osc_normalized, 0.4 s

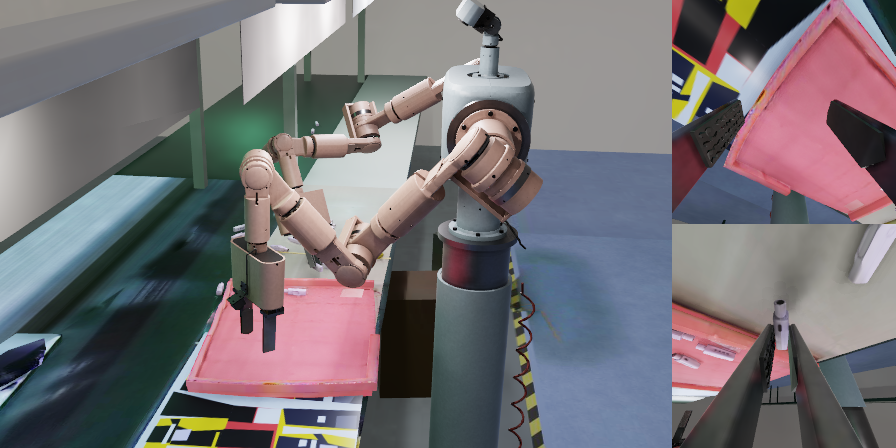R 409 -135 51, -32 35 -88, -73 -68 -1, 12. L 431 415 120, 3 2 -100, 66 -75 1, 82. Camera 85 1766 860, 13 -93 -34, -99 -14 0

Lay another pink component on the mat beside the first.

[-0.056, -0.033, -0.004, 0.004, 0.019, 0.034, 0.83, 0.000, 0.000, 0.000, 0.000, 0.000, 0.000, -0.99]
